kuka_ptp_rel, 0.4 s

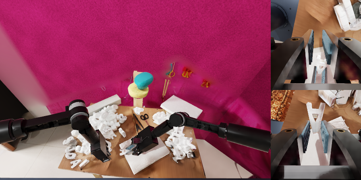R joints -35 69 -69 100 44 -65, 404 32 86, -7 62 -79, 99 11 0, 19. L joints 24 55 -98 110 -71 9, 366 139 106, 4 -14 -99, 96 28 0, 14. Torso joints 270. Base. Camera 107 0 838, 73 0 -68, 0 -100 1

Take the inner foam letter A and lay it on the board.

R: PTP_REL {A1 0.62, A2 -9.50, A3 -0.62, A4 8.57, A5 1.23, A6 -9.85}
R: GRIP(13.7)
L: PTP_REL {A1 -0.82, A2 -6.50, A3 -5.08, A4 -1.12, A5 -0.02, A6 1.25}
SET_base({forward 0.0, left 0.0, turn_left 0.30})
